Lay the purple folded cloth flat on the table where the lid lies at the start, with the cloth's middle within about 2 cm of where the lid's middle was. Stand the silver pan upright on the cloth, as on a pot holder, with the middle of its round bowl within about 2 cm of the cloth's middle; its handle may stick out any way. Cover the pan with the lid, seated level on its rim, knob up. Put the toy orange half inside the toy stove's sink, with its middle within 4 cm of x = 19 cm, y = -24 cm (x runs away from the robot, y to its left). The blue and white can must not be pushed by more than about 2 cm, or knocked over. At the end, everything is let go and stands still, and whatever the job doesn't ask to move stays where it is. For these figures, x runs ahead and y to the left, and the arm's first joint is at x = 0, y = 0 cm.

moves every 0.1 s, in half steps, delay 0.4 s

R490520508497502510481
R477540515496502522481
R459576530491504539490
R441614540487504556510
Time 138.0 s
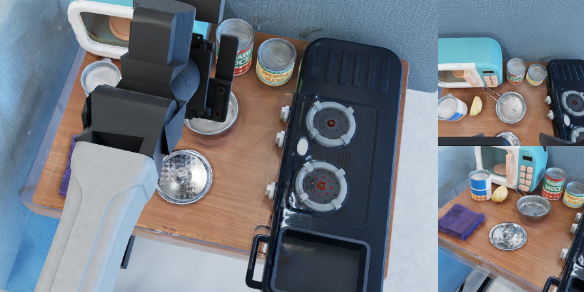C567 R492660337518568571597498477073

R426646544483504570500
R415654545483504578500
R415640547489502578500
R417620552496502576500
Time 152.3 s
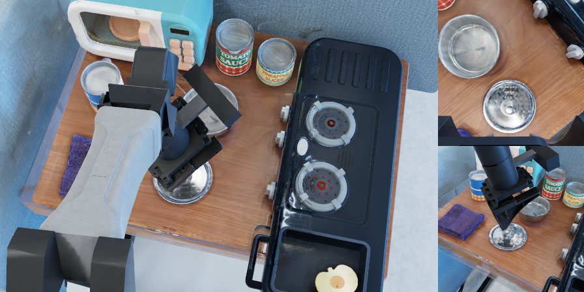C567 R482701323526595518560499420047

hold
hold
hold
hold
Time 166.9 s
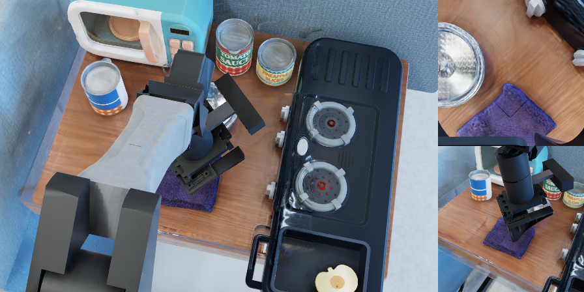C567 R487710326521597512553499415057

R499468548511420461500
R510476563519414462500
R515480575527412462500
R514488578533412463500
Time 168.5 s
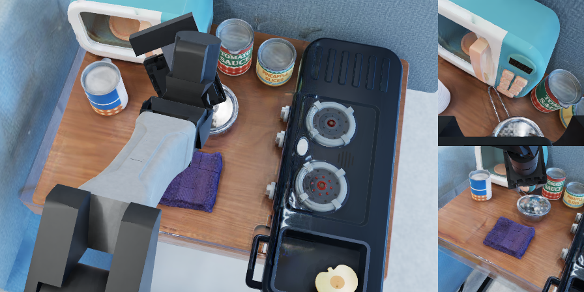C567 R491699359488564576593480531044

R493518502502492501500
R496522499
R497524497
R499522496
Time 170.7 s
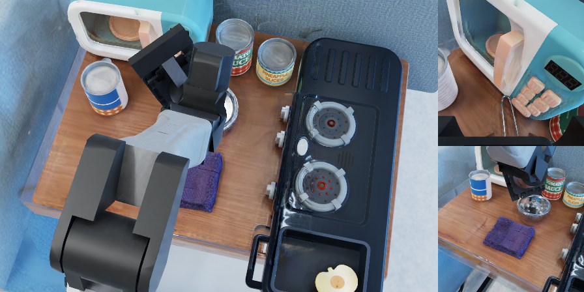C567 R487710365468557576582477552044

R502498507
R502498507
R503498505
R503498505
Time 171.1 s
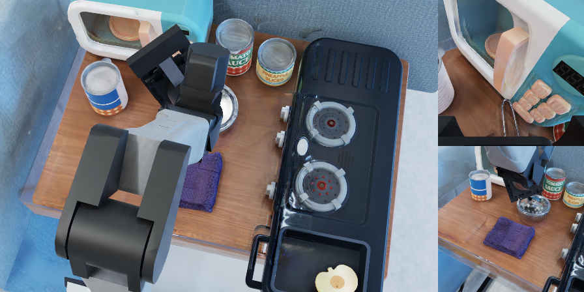C567 R486711367469556577582476551044

R501498504
R499498504
R499498504
R499498504
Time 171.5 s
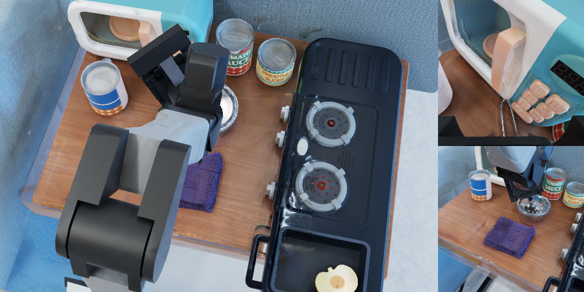C567 R486711368470556577583476550044

hold
hold
hold
hold
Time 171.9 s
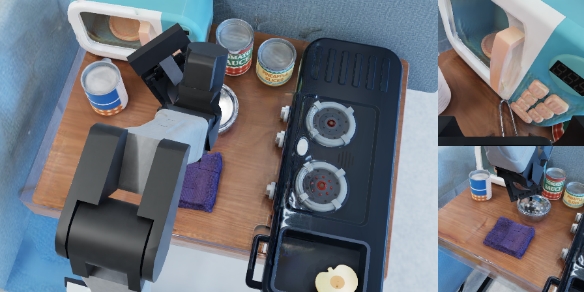C567 R486712368471556577584476549044

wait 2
R499498498498498499460
R501498498498500499460
R500498500500500500469
R499500498500500500482
R499500498500500500483
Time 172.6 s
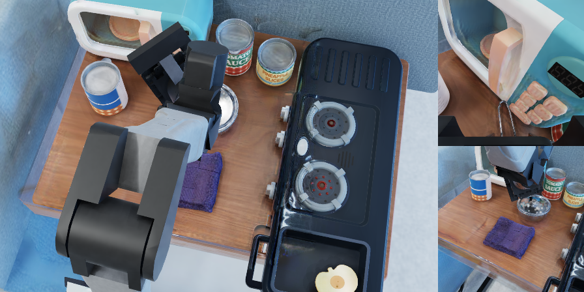C567 R486711368471556577584476549038

R499500498500500500483
hold
hold
hold
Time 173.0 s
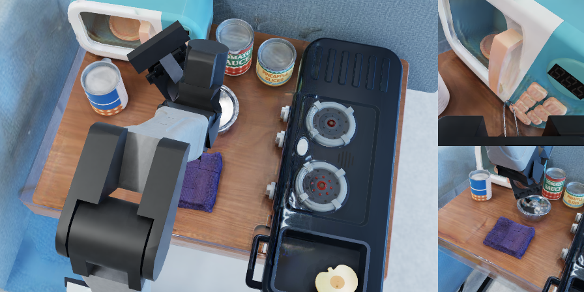C567 R486711368471556577584476549018

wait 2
R502480494
R503462490
R498436468
R497416451
R488430422
R478460397
R469498384
R467514385
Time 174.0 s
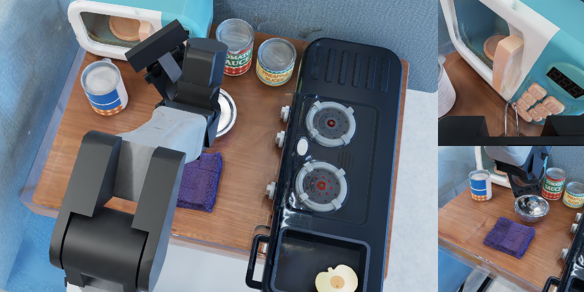C567 R485707366470558576584477550017

R479522426
R489524464
R497520495507500498490
R502514509509500496490
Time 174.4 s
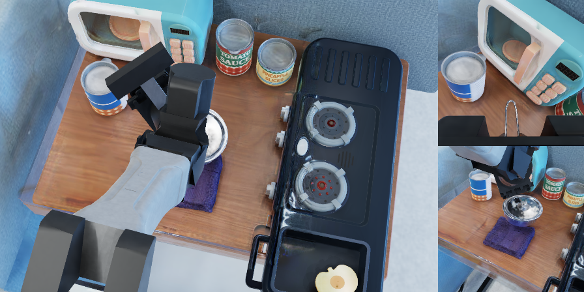C567 R480702347470558576584478550017

R506506516509500496490
R506508516509500496490
R506508510507500498490
R505508505
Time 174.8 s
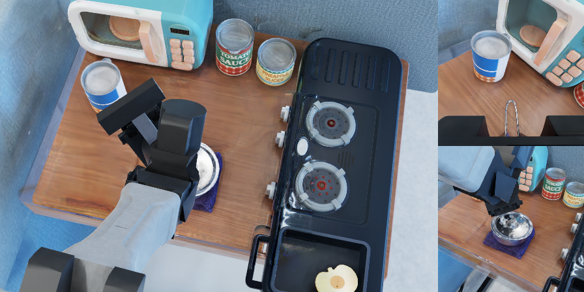C567 R478706340470559575584479551017

R503508503
R502508501
R502510501
R502510499
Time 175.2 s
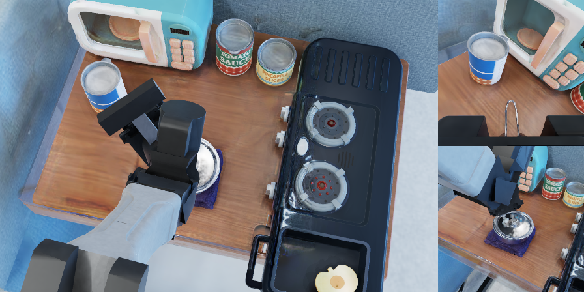C567 R479706342471557577583476550017

R501508498
R499508496
R498508493
R500508494
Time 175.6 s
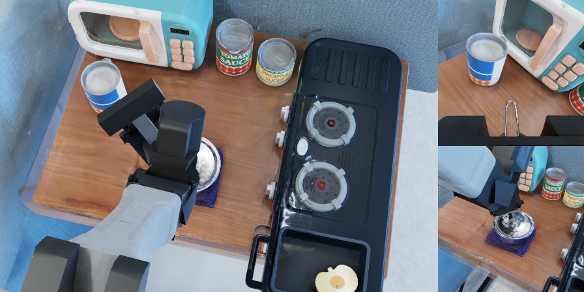C567 R479706342471555578583475549017

R498508493
R497508495
R497506495
R498506493496500501523
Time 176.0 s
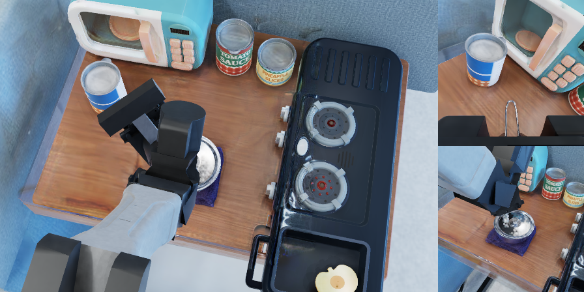C567 R479706343471555578583474549017

R498506493496500501523
R500506494496500501522
R501496502
R502488507
R502488509
R504488507
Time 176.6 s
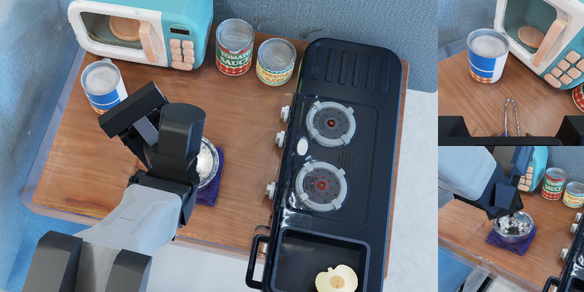C567 R478709341470557576583477550041

R504488507
R509472498
R511456489
R515424477
R518398474507500498500
R512376478506498500500
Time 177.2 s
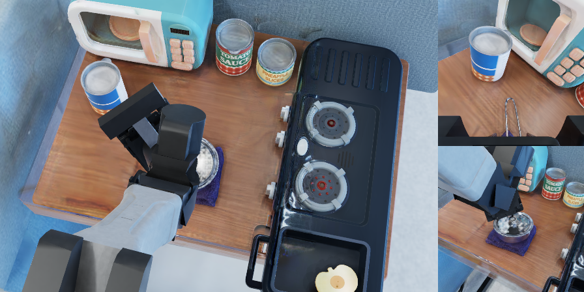C567 R478709341470558576583477550039

R505374481
R499402481498494501500
R495432480495494503500
R493472479493496504500
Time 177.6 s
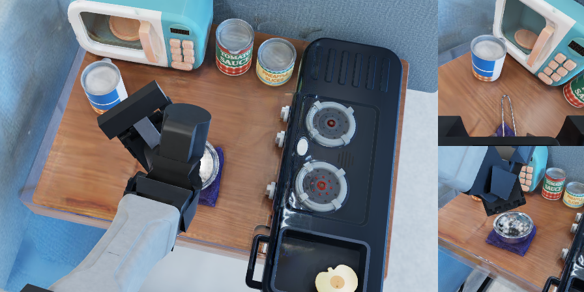C567 R481698337472557577584476548039

R494492484493496504500
R496494493
R499486502
R502480509509498498500
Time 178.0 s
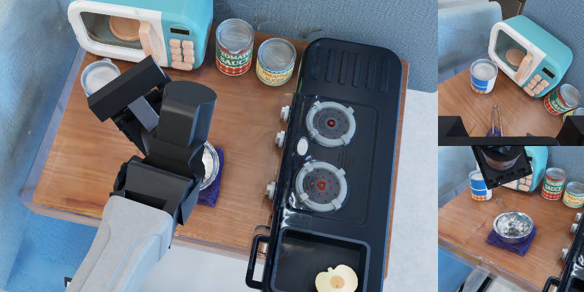C567 R482682336472555578584474548039

R503478513509498498500
R503478513509498498500
R503480511509498498500
R502488509507500498500
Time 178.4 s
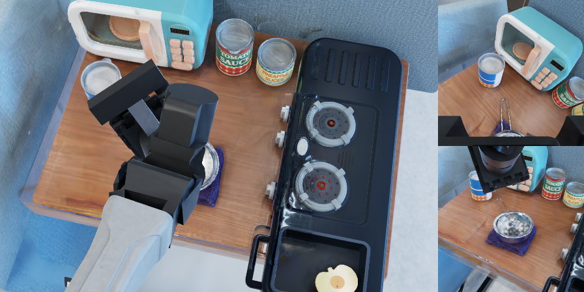C567 R481683333470559575584479550039

R501496504
hold
hold
R499504498
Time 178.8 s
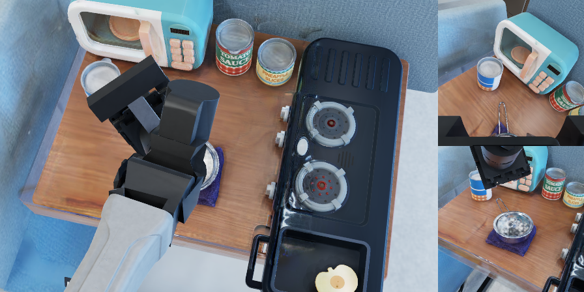C567 R481681334470557576583477550039

R499508498
R501508496
R501508496
R501508496
